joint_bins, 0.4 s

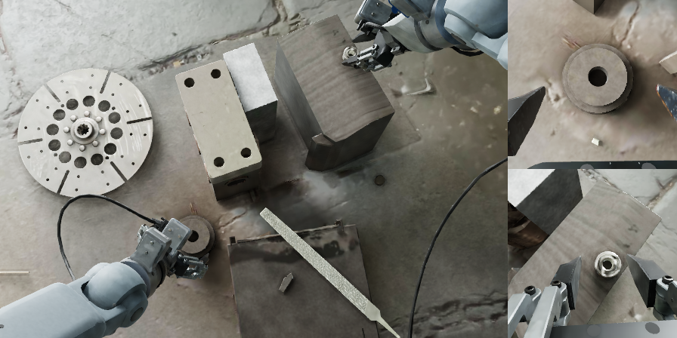R joints 0 34 -55 78 53 -32 -29, 572 -248 265, 32 39 -86, 76 -64 -1, 46. L joints 13 -44 83 -88 -64 10 -11, 371 126 54, 33 -38 -86, -77 -64 0, 100. Camera 141 58 1331, 25 -7 -97, -28 -96 0

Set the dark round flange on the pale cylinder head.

136 125 121 133 132 126 129 119 128 128 128 128 128 128 128 254
